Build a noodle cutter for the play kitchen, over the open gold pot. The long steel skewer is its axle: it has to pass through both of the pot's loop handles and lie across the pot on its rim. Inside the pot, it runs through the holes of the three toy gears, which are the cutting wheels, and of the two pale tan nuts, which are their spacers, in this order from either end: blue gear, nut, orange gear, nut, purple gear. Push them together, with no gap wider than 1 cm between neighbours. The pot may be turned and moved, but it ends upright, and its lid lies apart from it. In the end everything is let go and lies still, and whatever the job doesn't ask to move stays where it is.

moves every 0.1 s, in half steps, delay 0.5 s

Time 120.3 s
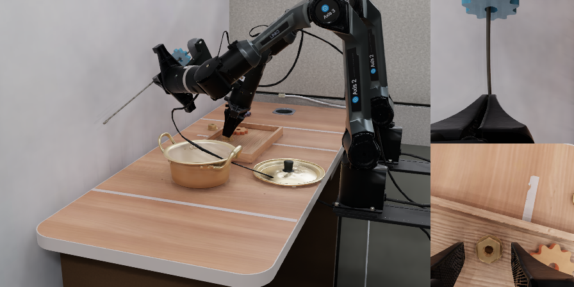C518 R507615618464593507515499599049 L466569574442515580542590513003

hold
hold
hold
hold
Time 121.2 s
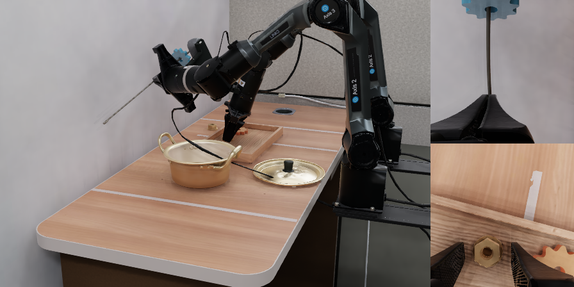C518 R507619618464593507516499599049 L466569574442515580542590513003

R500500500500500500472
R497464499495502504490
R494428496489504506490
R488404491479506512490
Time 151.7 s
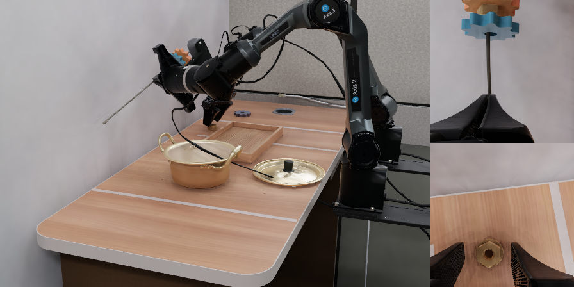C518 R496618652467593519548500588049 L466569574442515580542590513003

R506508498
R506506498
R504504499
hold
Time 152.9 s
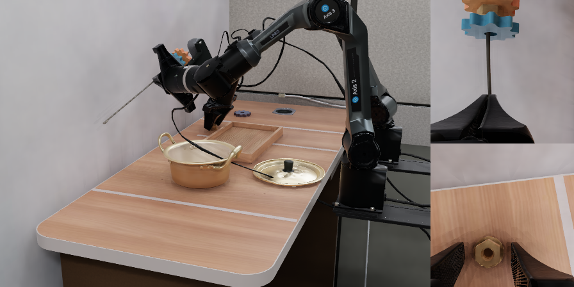C518 R496621652468593518548500588042 L466569574442515580542590513003

R499462492497500503490
R498428484492500507490
R496402465482500515490
R492388452474498522490
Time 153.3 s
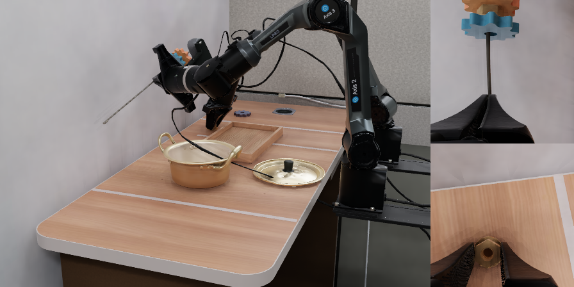C518 R496621652468593518549500587028 L466569574442515580542590513003

R490392440465498527490
R490398436461496528490
R491400431459496529490
R490398429460496531490
R490396429460496531490
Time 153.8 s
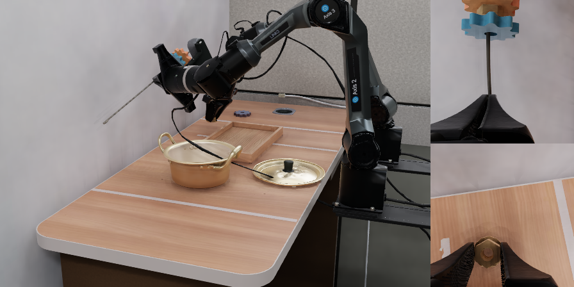C518 R496612648464592513549507587028 L466569574442515580542590513003

R489398427460496531490
R493400426460496531490
R495402425460494531490
R495402425460494531490
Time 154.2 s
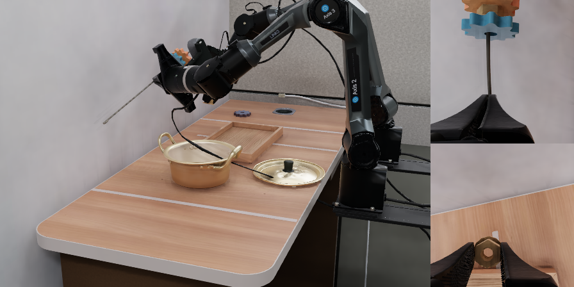C518 R494597638450587495546532583028 L466569574442515580542590513003

R495400425458494532490
R495398425458494532490
R495396425459494534490
R496400427461494533490
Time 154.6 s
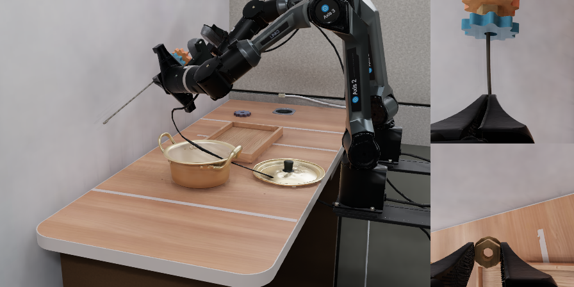C518 R491582628436574477539556573028 L466569574442515580542590513003

R496406429464494532490
R495430438471494525490
R496450446479492520490
R497468461486494514490
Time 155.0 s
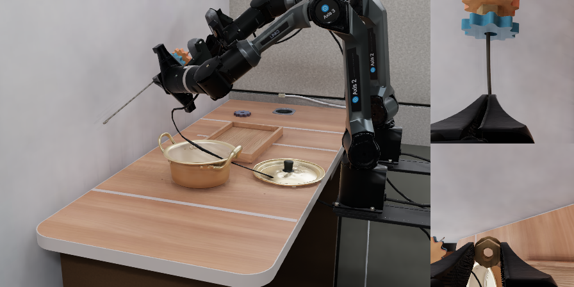C518 R489567618425556464529576558028 L466569574442515580542590513003

R498484471493494509490
R498492477496496508490
R497498480500496506490
R497496486
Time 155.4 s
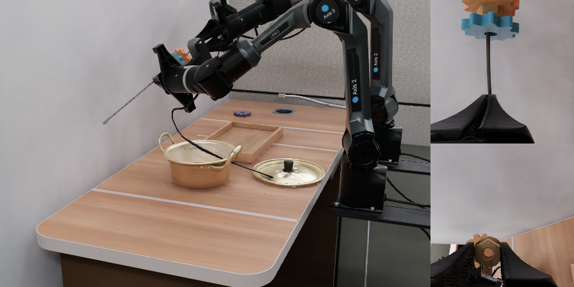C518 R488556609418537456517589542028 L466569574442515580542590513003

R495496487
R493500487
R493502487
R497500491
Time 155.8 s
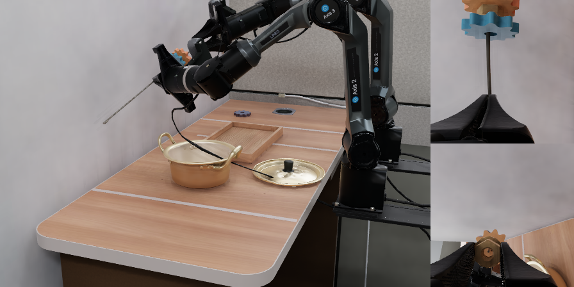C518 R487555606418532453514591538028 L466569574442515580542590513003

R498496494
R498496494
R498494494
R499494496
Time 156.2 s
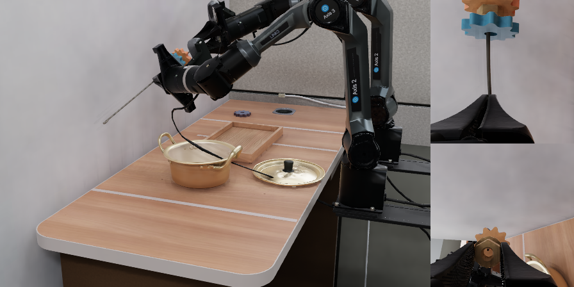C518 R486556603418532452513591539028 L466569574442515580542590513003

R499496496
hold
hold
hold
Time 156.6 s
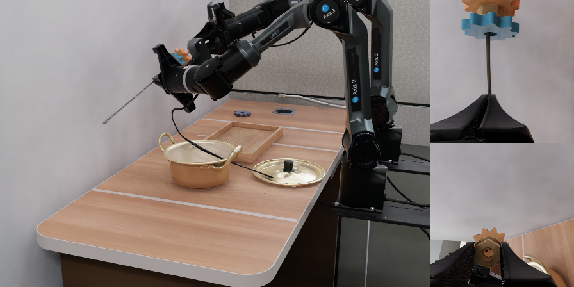C518 R486556603418532452513591539028 L466569574442515580542590513003

hold
hold
hold
R500502500
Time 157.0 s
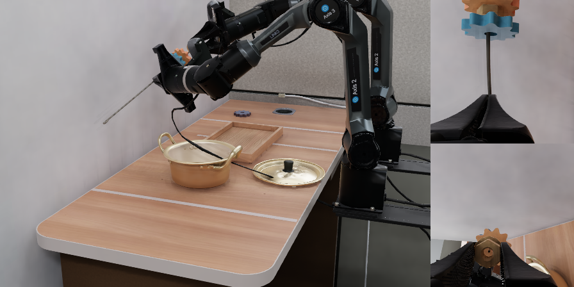C518 R486556603418531452511591539028 L466569574442515580542590513003

R497504499
R496506495
R493508492
R490508491
R492508496
R494506502
R497506503
R498504505
R498504505
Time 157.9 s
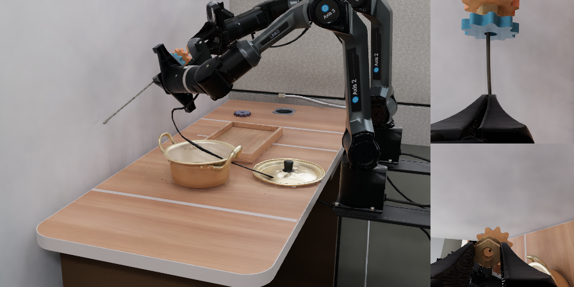C518 R485556601418530451511591539028 L466569574442515580542590513003

R498504505
R498504505
R499502503
hold
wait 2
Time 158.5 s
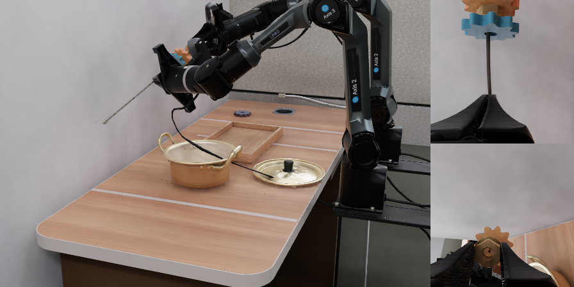C518 R485556601418530451511591539028 L466569574442515580542590513003

R492504490
R487508481
R485510480
R486510479
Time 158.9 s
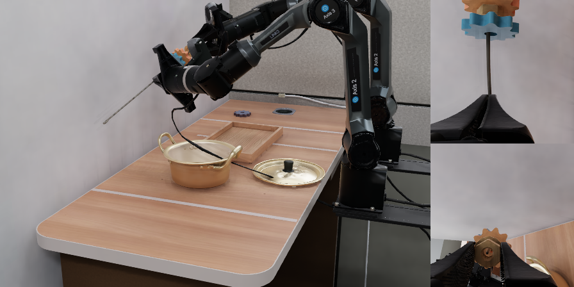C518 R484557601418531452511591539028 L466569574442515580542590513003

R488508483
R488506485
R489506487
R490506489
R492504488
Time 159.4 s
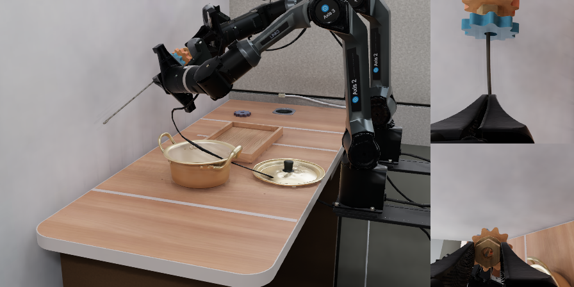C518 R483558599418531452511591539028 L466569574442515580542590513003

R492504490
R495504493
R496502495
hold
